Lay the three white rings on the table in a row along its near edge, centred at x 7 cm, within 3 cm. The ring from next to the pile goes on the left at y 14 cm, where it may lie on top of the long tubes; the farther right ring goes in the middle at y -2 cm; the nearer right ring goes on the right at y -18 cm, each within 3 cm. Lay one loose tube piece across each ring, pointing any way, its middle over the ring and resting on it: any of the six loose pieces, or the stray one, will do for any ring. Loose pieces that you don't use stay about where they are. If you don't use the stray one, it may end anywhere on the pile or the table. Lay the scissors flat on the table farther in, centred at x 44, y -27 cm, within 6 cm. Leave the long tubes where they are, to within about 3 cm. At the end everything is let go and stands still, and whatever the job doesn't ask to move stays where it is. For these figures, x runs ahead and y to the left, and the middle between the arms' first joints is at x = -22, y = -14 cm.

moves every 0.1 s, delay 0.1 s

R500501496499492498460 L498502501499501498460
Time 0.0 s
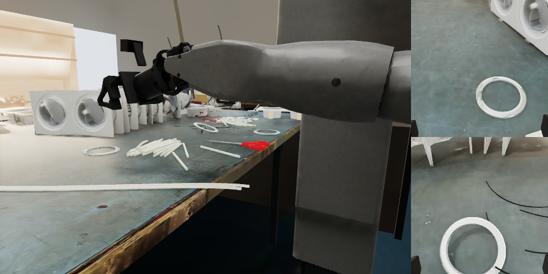C511 R516517512423537551556502583089e645503420 L447510413422532554556498583089e583504328

R500505492498485496460 L496503503498502496460
R502505493499482495465 L494504505498503496465
R502505494500482494486 L493504506498503496486
R500507489500481494500 L492507506497503496500
R501507489500481494500 L490507506497503496500e479506499
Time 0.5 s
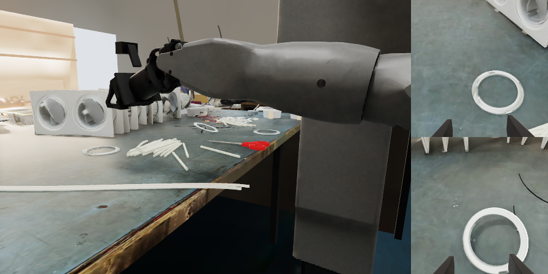C511 R515518507415542531536503593040e652502431 L446512414425538555559498581039e579505329

R501507488500482494500 L489507507497503496500
R500507487501482495500 L488507507497503496500
R500509485500482495500 L489507508498503496500
R501509486501482494500 L490507508498503496500
R500507488502481494500 L491507507497503496500
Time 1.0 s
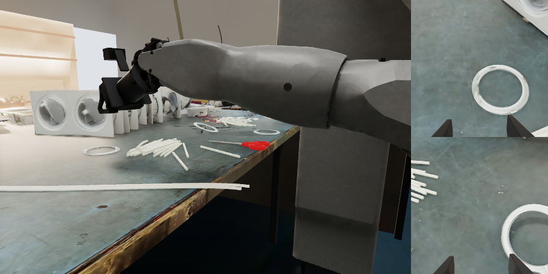C511 R515519498413550499500503600040e660498453 L440516417431547556562498578039e567508329

R500507489502481494500 L491507508497504496500
R500507492502482495500 L491506508497504496500
R500506492503482495500 L491506507497503496500
R500506492503482495500 L492505507497503496500
R500505494504482495500 L493506508497503495500
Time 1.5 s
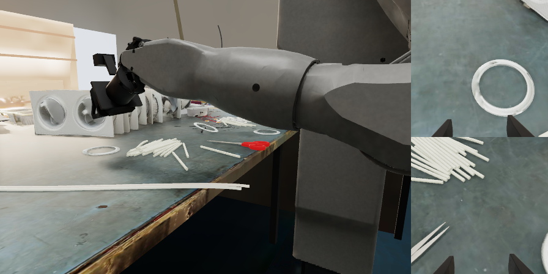C511 R514521489423557471467503594040e660493475 L435520420438554556566499575039e557510329

R500505496504482496500 L493506507497503496500
R500505495504482496500 L492505506498503496500e476500495
R500505496505482496500 L494505506497504496500e476499493
R499504497505482496500 L492505504496503497500
R498504499505482497500 L491504504496503497500
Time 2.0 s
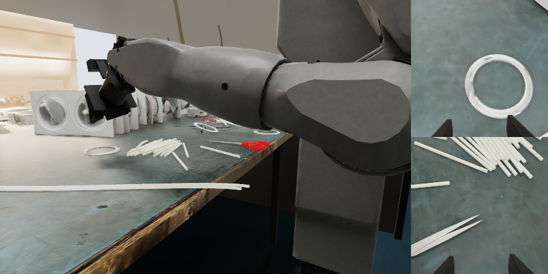C511 R515523482441564451438503579040e655488493 L432523423445562556570498571039e547510328

R498503500506482498500 L495505507497503496500
R498503500506482498500 L494505505497503496500
R498503499505482497500 L494504504497503496500e472495488
R497503500506483498500 L495504505496503496500e458487471
R497502501506483499500 L492504502495504498500
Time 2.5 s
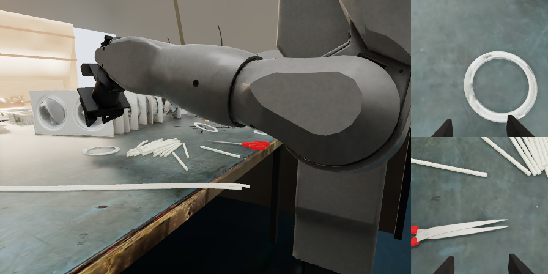C511 R515525477463570439416503554040e644485506 L430526426452568556573496568039e536509326

R498502500506482499500 L489504499494503498500e447478465
R497502500506482499500 L489503499494503498500e449477471
R496501500506483499500 L491502501495504497500e453477476
R496502500506483499500 L490501501495503497500e457477482
R496502498505482500500 L488500500495503499500
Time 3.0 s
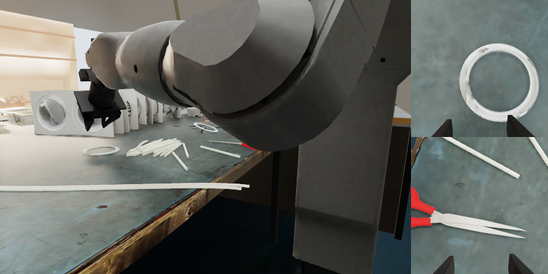C511 R516526474484575436404502527040e633484512 L428529427459575553577497564039e516501313

R496502497505482501500 L490499501496503499500
R495502498505482501500 L493501503496503497500e466479492
R496502498505482501500e474491515 L496503504496503497500e465477492
R495502497506482501500e474488518 L489499500495503499500
R496500501507482502500 L487497500496502499500
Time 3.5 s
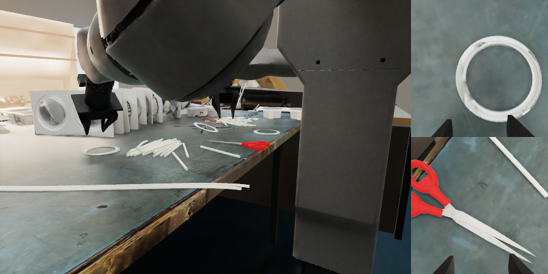C511 R516528469506580441400501491040e620483517 L426531428467581548581497559039e498490308

R495499505506482502500 L492499503496503498500
R496501502505482502500e475488514 L496501504496503497500e470477499
R497504496505482502500e474485515 L493500502496503498500e470476499
R496501499506481503500e475485515 L487496502496503499500
R493498503506481504500 L488495503496502499500
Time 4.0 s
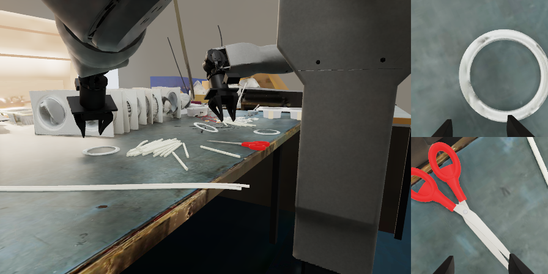C511 R517530467522585452408501460040e610479522 L424533429473586543583498555039e485480308

R493498503506482504500 L493497505497503498500
R495501498504482504500e477487510 L495499505496503498500
R498503495503481503500e477484512 L494500503496503498500e474476505
R496500499504480504500e476483512 L491497504496503499500e474475507
R490495503505482506500 L488493505496503499500
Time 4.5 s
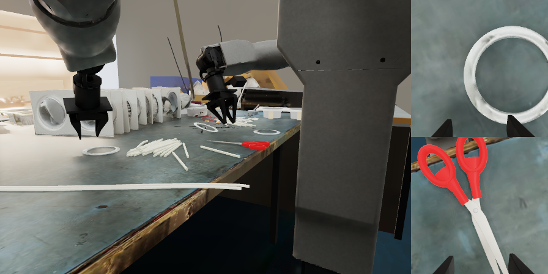C511 R518531465532589467427501432040e600474526 L422535429479590537586499551039e474471310

R492497500504482506500 L488493505496503499500
R497501496503481504500e480486507 L492495507497503499500
R500505495503481503500e479482510 L494497506497503498500
R495500500504480505500e478481510 L494497506496503498500e478475512
R488494504503489506500 L495495505498502499500e484482508
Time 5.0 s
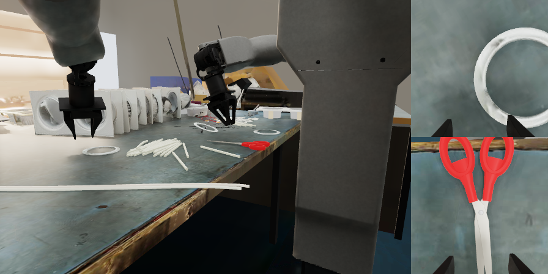C511 R519532463535592480449500414040e592469529 L419536430482593532588500547039e466463313

R492496502501497503500 L493491506e491490505
R499502502 L495493505
R501503502 L500498503
R500503502 L503500503
R499503503 L503500503
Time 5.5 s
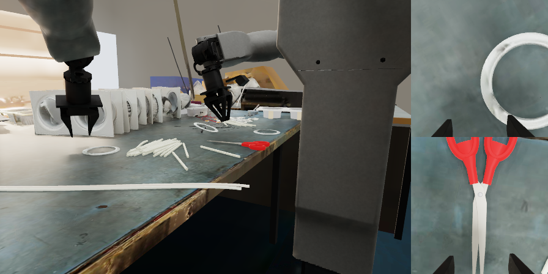C511 R515529464531594485458499409040e589466531 L417534431483594530589501546039e462458315

R500502502 L502501502
L502501502
hold
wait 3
R505509498 L499506505
R511518496 L498513509
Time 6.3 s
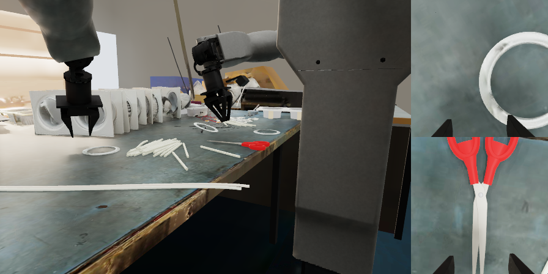C511 R515530464530594486458500409040e589466531 L417535431484594530589501546039e462458315

R515522493e503495504 L498516511
R515521494e500492506 L502515513e490494515
R506513502 L500513511e488489513
R499509505502503502500 L494507510
R503512501 L489500511
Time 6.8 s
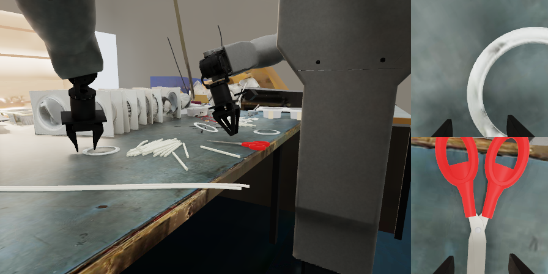C511 R521540461531594486460499408040e590466531 L418545433486595529589500546039e460458320

R505512499e500498501 L495502509
R505509499e499496502 L500504505e492490507
R501505501 L501505504e491487507
R495502503 L497502504
R497505502 L493500505
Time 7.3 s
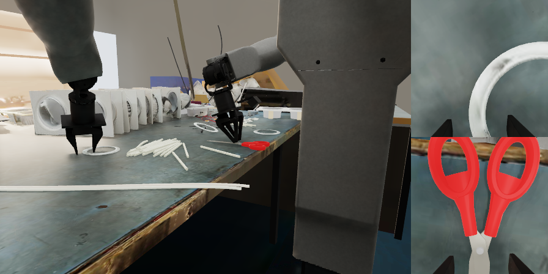C511 R524545460531594485459500409040e591466531 L417547435484594529589500546039e457455323

R499505500 L499503503
R499504500 L501503503e494491505
R499503499 L501504502e493490506
R499503499 L500502502
R499503499 L500504502
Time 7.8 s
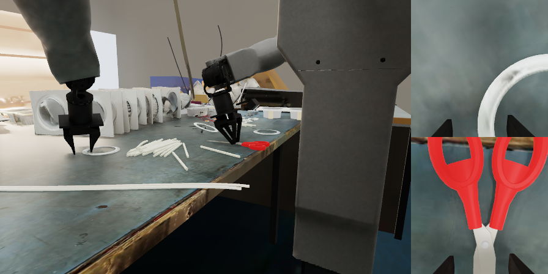C511 R523546461531594486458500409040e591466531 L415547436484594530589500546039e455452325

R499503499 L501505502
R500502499 L501505502
L502505501
L502505501
L502505501
L502505501
L502504501
L502505501
L502505501
L502504501
L502505501
L502505501
L502504501
L502505501
R500501499499501500467 L502503501500500500470
R500501499499501500467 L502501501500500500470
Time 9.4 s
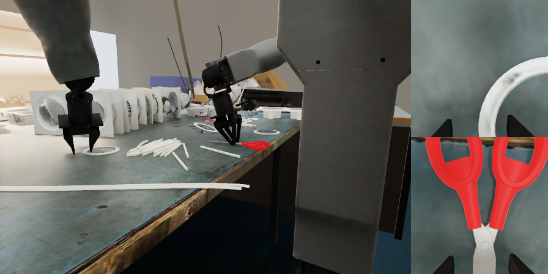C511 R523547462531594486458501409034e591467531 L414547436483594530588501547033e455452325

R499501497498501500480 L505501502500501499483
R500499497499500500493 L507501502500501499494
R501498499499500500493 L507501502500501499494
R501498499499500500493 L507502502500501498494
R501493499 L507497502500501498504
R500487499 L507493502
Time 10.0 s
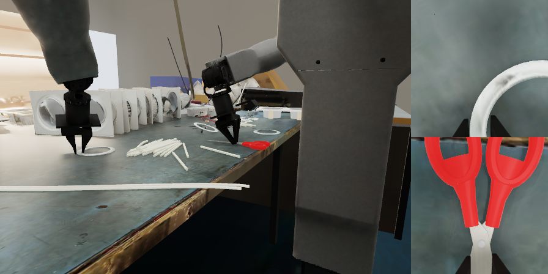C511 R523547462531594486457500410015e591467531 L413547435482594530588502547016e455452325

R499480500 L506488502
R499476502 L501483499
R496475507 L499480498e495486494
R495477508 L497481495e495485492
R494479508 L495480494
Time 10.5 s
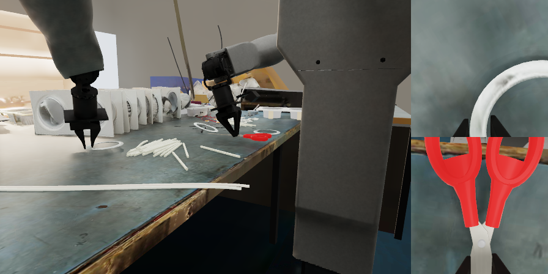C511 R523541460531594484458499409015e591465532 L419544437486594530589499545016e454450325

R493480509 L499483493
R494486508e495487507 L500489494
R497492505e496489506 L497494496
R499495503 L495495498
R500495502 L495495499
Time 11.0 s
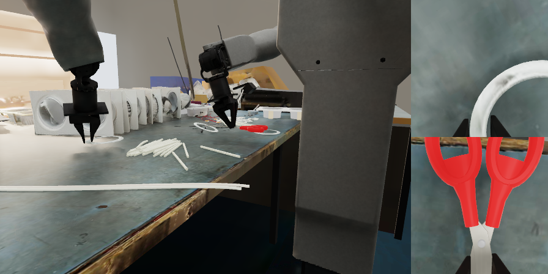C511 R520534463531594486458500409015e589460534 L420540435485594530589499545016e454447322

R500496501 L496496499
R501496501 L495496499
R501498502 L496496499
R500498501 L498497499
R500499501 L499498500
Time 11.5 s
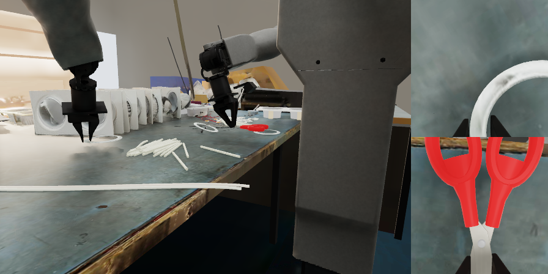C511 R521534463531594485457499410015e589460535 L419539435485594530589500546016e454447321

hold
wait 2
R491500508500506500490 L508500494500508500500
R482500515500512500490 L516500488500515500500
R474500523500514500490 L519500480500515501500
R471501527501513500490 L519501476500512501500
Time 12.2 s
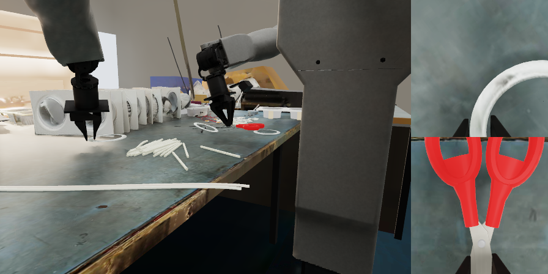C511 R517533466530594482449499414015e588459535 L423538433489594532594500533016e454445318

R473501524500510501490 L520500479500511500500
R473500522500509501490 L521499480500511500500e509498478
R472500522500510500490e487491502 L522499480500511500500e511500477
R469499522500510500490e484491501 L527503476499511499500
R476497515500506501490 L520507480499506499500
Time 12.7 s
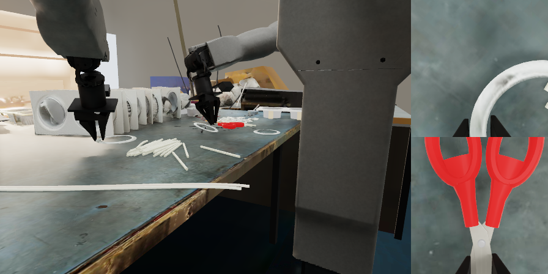C511 R505534479527594477434500425015e586457536 L433536424494594535599501513016e457441308

R478498514500506501490 L518504482500507499500
R475501517499507501490 L520500483500510500500
R469501521500509501490 L523498479500511500500e513500478
R479500515500506501490 L515500484500506500500e512505483
R478498513500506501490 L517504482500507499500
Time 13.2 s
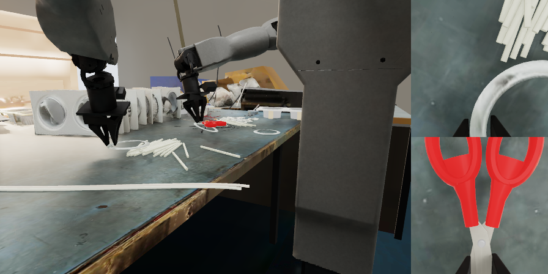C511 R494534488523594475425501434015e581456535 L442537416500594534600501499016e460439301

R474500516499508500490e484495498 L524507479499511498500
R468500521499510500490e480495496 L525505479499512499500
R477497516501506501490 L511500488500507500500e509502489
R479498514500507501490 L511498489500508500500e510503488
R475500517500509501490 L518502484500511500500
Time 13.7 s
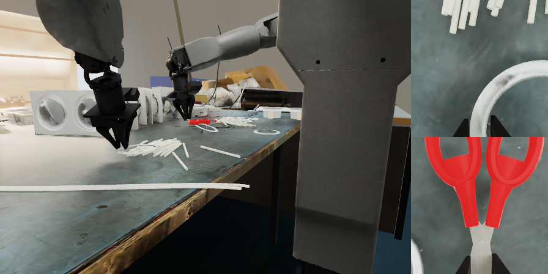C511 R483533498519594472417501445015e574454534 L450537409505594534598501482016e464438294

R474501517500509501490 L524507480499511498500
R474500518500511500490 L522505480498513498500
R471499520499514500490 L518501483500516500500
R470499518500514501490 L517498485501517500500e509499488
R472500518500514501490 L516499484500517500500e510501488
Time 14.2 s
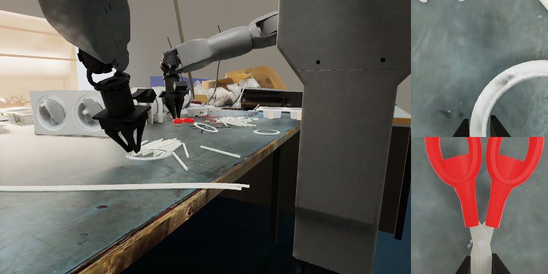C511 R473534506515594468408501460015e569454532 L460538402514594532592500461016e467436290

R476502515500515501490 L521505481499518499500
R478504513500515501490 L523507481498518499500
R482507511500514500490 L518506485499518499500
R484510509499514500490 L513504489500518500500
R486512505499515501490 L510504490500517500500
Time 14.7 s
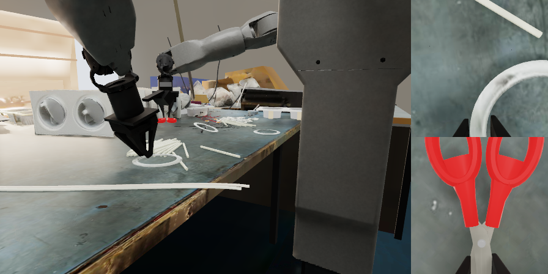C511 R461535516504594467401500488015e563455528 L468539395523594525573500432016e470436286

R490515503500515501490 L510506490500517500500e504507498
R495517501500514500490 L509508491500518500500e504510500
R497516500499513500490 L511512491499518499500
R498510498499508500490 L509511492498511498500
R498509498499507500490 L506509497499508499500
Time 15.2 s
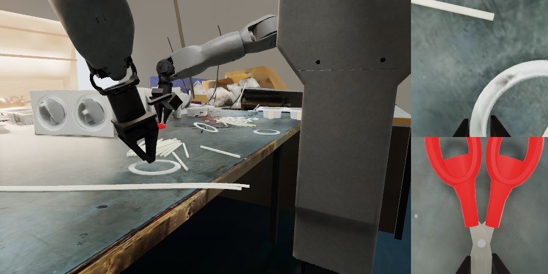C511 R457541519496594466401500512015e563458526 L471541390529594518550501414016e471438286

R498509498500507500490 L503508499500508500500
R498509498500507500490 L502509499500508500500
R499509498500504500490 L503510498499505499500
R499510497 L502509499
R499510497 L501509499
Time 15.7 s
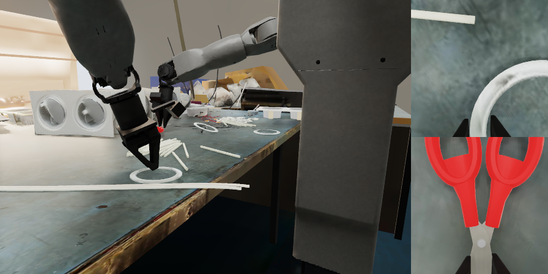C511 R457544519493594467402500522015e564460526 L472544390531594515541501409016e470440288

R498507497 L502507499e503508500
R498504497 L503506498e503507500
R498502498 L505505497
R499502498 L503504498
R498502498 L501502499
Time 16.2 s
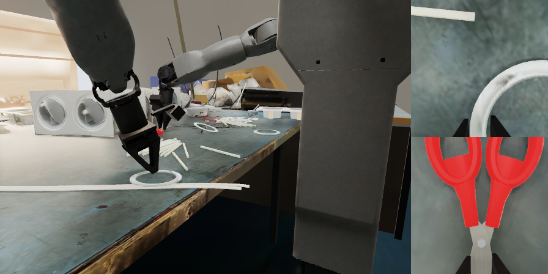C511 R457546519493594467403500523015e563461525 L472546390531594515541501409016e470441288

R499501498 L502502499
L502502499
L501501499
hold
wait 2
R500494500500499500526 L500497500500500500520
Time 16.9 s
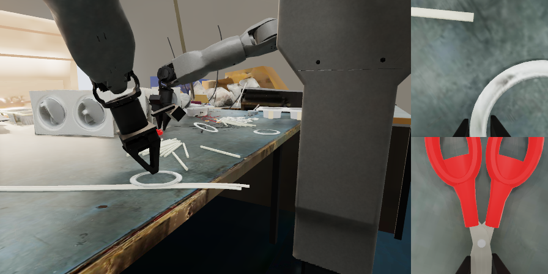C511 R456546518492594467403500523015e563461525 L473546390531594514541500409016e470442288

R500488500500500500526 L500492500500500500521
R506476501500500500520 L500483501500503500514
R512466503 L501475503500506500500
R524470509 L503475509501508501500
R533481511 L505478515501509501500
